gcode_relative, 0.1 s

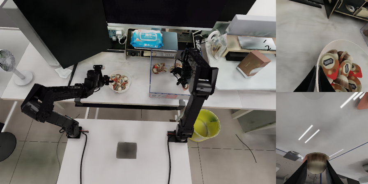R 315 -359 57, -23 -21 -95, 68 -73 0, 30. L 346 148 57, 73 -35 -59, -19 -93 32, 5. Camera -177 -49 890, 46 0 -89, 4 -100 2

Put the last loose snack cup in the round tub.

T1 G91 G1 X5.4 Y17.2 Z19.8 A2.2 B-1.7 C-2.6 S11.7
T2 G91 G1 X0.0 Y0.0 Z0.0 A0.0 B0.0 C0.0 S0.0
